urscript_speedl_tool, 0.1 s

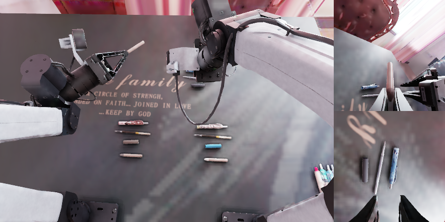R 80 439 337, -9 89 44, -5 -45 89, 22. L -128 379 334, 75 2 66, 44 -75 -49, 9. Camera 557, -3 91 42, 100 3 0

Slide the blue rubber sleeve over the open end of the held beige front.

speedl(in_tool([-0.008, 0.030, 0.054, 0.54, -0.11, 0.16]), a=5) # right
rq_move(194) # right
speedl(in_tool([0.005, 0.001, 0.003, -0.01, -0.01, 0.02]), a=5) # left
rq_move(255) # left
